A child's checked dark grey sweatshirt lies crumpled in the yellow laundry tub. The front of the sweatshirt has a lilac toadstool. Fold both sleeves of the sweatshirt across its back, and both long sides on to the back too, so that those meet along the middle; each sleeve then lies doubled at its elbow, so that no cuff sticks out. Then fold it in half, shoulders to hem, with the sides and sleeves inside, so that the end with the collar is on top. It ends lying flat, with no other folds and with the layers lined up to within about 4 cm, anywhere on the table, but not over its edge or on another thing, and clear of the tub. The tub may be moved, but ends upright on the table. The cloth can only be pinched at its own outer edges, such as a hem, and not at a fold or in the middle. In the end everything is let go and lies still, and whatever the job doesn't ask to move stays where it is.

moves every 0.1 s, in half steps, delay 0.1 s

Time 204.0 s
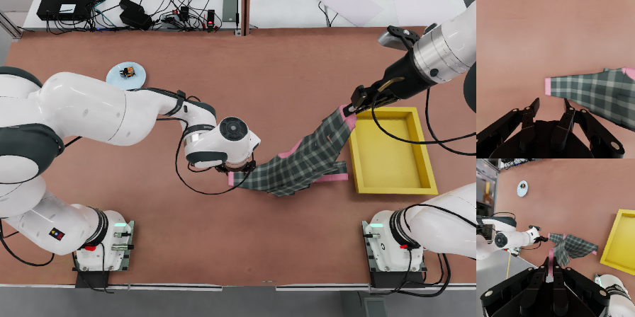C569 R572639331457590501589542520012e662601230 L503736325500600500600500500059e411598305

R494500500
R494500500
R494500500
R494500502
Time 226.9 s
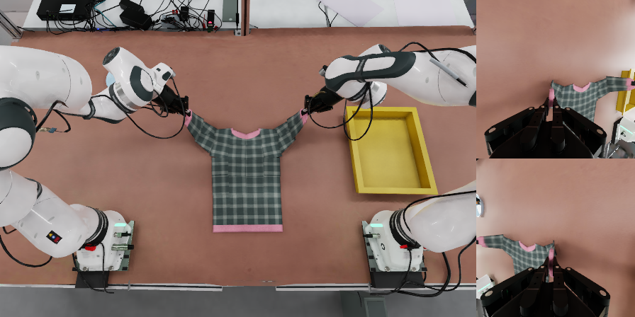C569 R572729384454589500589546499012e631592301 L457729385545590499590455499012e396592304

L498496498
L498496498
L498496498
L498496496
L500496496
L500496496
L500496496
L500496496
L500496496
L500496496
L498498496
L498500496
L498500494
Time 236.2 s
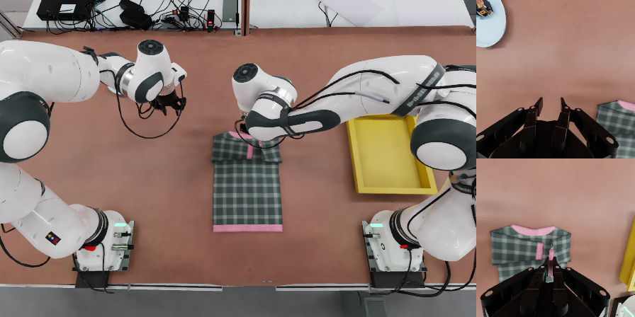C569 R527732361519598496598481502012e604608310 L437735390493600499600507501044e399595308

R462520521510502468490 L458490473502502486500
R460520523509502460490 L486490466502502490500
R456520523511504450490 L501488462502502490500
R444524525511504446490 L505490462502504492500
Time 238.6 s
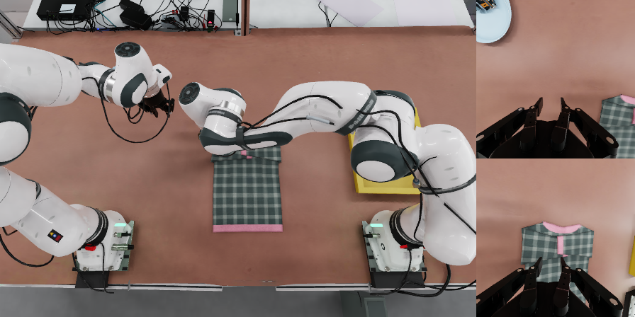C569 R498737355525597503597475501044e584629312 L430734387500600500600500500044e394592304

R445524445494504528500
R463514458494504522500
R469508462494504518500
R474504466494504516500
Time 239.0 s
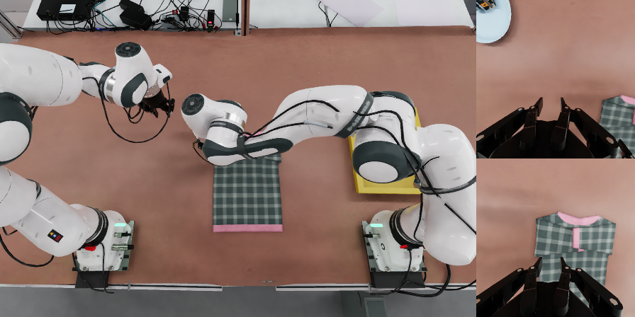C569 R489742348514599502599486501044e584628311 L430734387500600500600500500044e394592305

R474502468494504516500
R478502470496504514500
R482502474496504512500
R486500478496504512500
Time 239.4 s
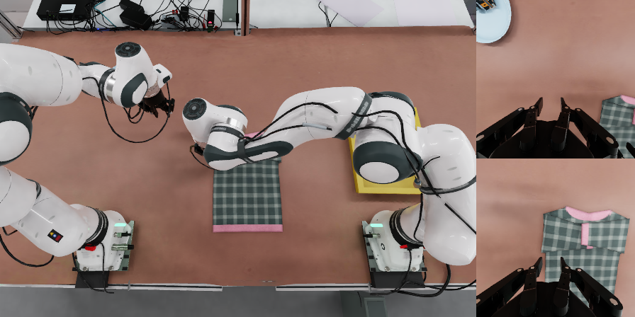C569 R485744345507600502600493502044e584628311 L430734387500600500600500500044e394592305

R488500480496504510500
R490498480496504510500
R490498480496504510500
R492498482496504508500
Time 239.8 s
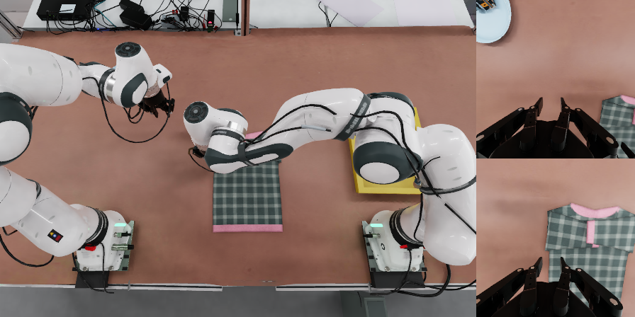C569 R482745343504600502600496502044e584628310 L430734387500600500600500500044e394592305

R496496484496504506500
R500494488496504504500
R500492490496504504500
R502492492496504504500
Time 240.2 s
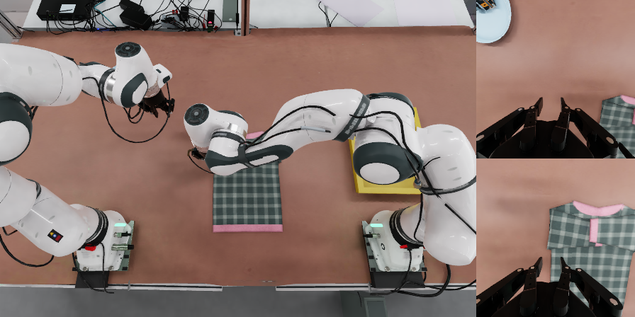C569 R481745342502600502600498502044e584628310 L430734387500600500600500500044e394592305

R502492492496504504500
R502492492496504504500
R504492496
R506494500
R506496504
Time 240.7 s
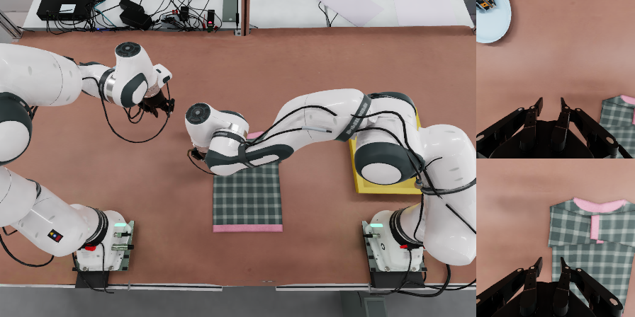C569 R481745341501600500600499500044e584627310 L430734387500600500600500500044e394592305

R504500502
hold
hold
R496502500
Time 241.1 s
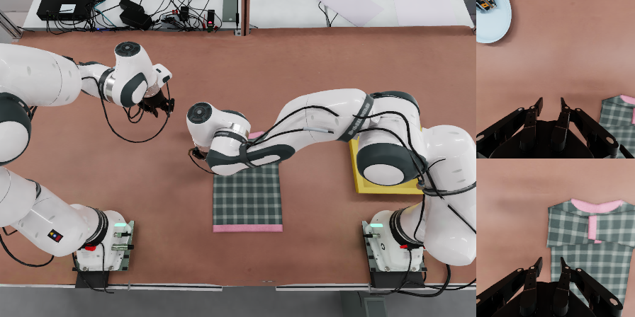C569 R482744341501600500600499499044e585626309 L430734387500600499600500500044e394592304

R496502502
R496502502
R496502502
R496502502
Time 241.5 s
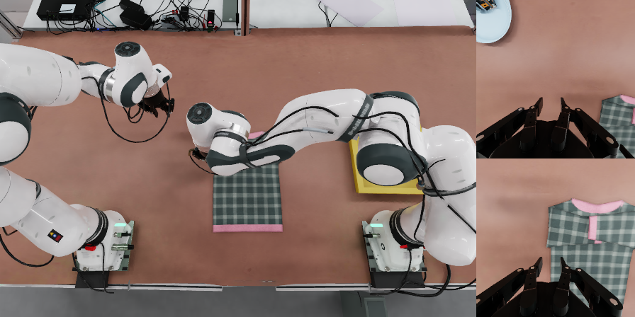C569 R482744341501600500600499500044e585626309 L430734387500600499600500500044e394592304

R496502502
R496502502
R496502502
R496502502
R496502502
R496502502
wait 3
R498504500
R500526496
R500548492
R500566488500502500500
R498576486
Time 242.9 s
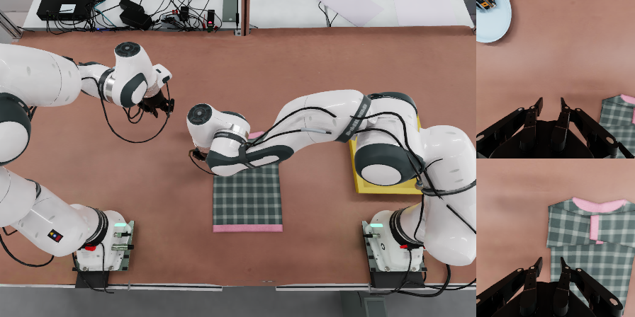C569 R482747341501600500600499500044e584627309 L430734387500600499600500500044e394592304

R498566490
R498552494
R496532498
R496520502
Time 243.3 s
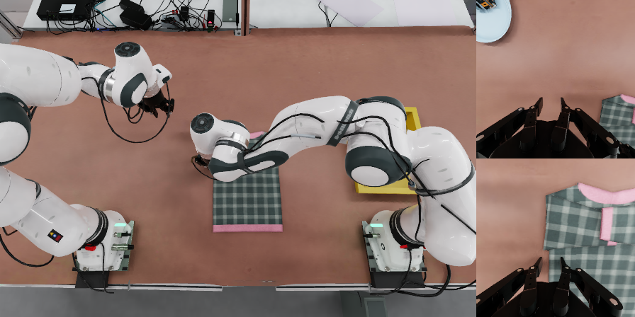C569 R482758339501600499600499500044e581632310 L430734387500600499600500500044e394592304

R496514502
R496514502
R496512502504504500460
R496512502502504500460
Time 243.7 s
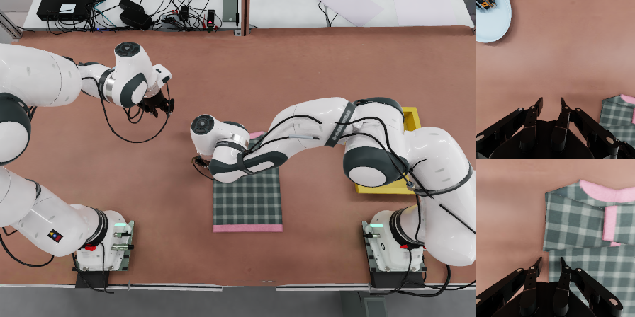C569 R482759339501600499600499500043e581633310 L430734387500600499600500500044e394592304

R494512502502504502460
R486518500504504506476
R494518498502504502488
R496514498502504502488
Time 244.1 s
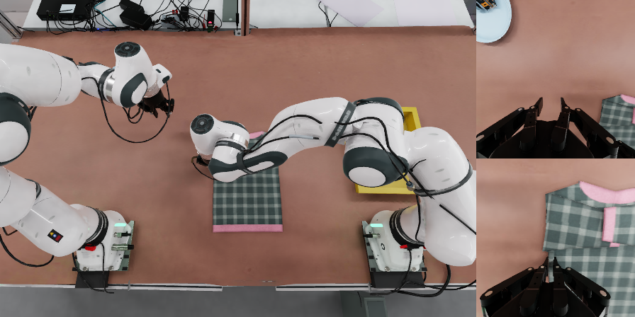C569 R482759339501600499600499500012e581633310 L430734387500600499600500500044e394592304

R496514498502504502488
R498514498
R498514498
R498514498
R498514498
R502486498
R506458498
R510430498
R516402496
R540392495
